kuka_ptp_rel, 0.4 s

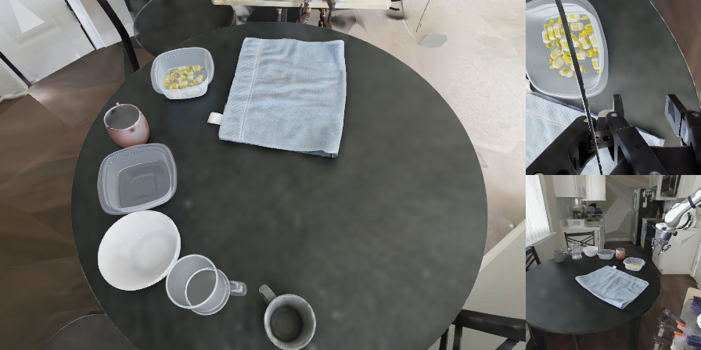R joints 48 -23 -96 -140 -15 152 -129, 398 -353 182, 34 4 -94, -94 -4 -34, 45. Camera 1220 -106 676, -45 -1 -89, -4 100 0

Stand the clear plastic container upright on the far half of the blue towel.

PTP_REL {A1 16.91, A2 -6.02, A3 -15.70, A4 5.78, A5 -6.06, A6 3.72, A7 2.05}
GRIP(44.8)
